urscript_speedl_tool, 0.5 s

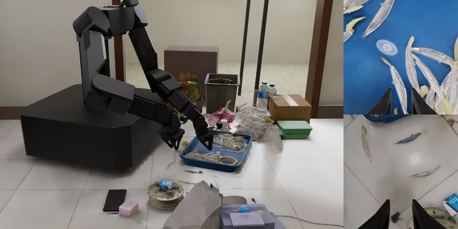R 11 710 1536, 16 95 27, 77 5 -63, 26. L 191 833 1793, 37 93 4, 22 -5 -97, 22. Camera 876, 0 34 94, 100 0 0

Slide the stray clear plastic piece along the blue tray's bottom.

speedl(in_tool([0.000, 0.000, 0.000, 0.00, 0.00, 0.00]), a=5) # right
rq_move(188) # right
speedl(in_tool([-0.003, -0.003, 0.007, 0.01, 0.01, 0.01]), a=5) # left
rq_move(195) # left
